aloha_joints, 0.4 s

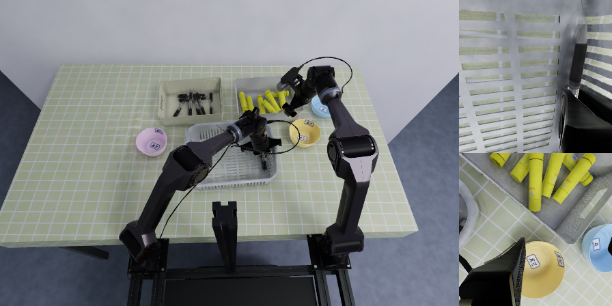R joints 6 121 -108 3 65 -39, 488 -222 136, 32 4 -95, 67 -72 19, 99. L joints -48 133 -114 -8 62 -47, 339 -99 20, 1 -21 -98, 5 -98 21, 9. Camera -138 14 894, 48 2 -87, 0 -100 -2
[-0.831, 2.322, -1.992, -0.138, 1.085, -0.825, 0.09, 0.097, 2.111, -1.879, 0.060, 1.133, -0.678, 0.99]

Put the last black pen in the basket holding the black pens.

[-0.841, 2.172, -1.989, -0.087, 1.151, -0.862, 0.00, 0.097, 2.111, -1.879, 0.060, 1.133, -0.678, 1.00]
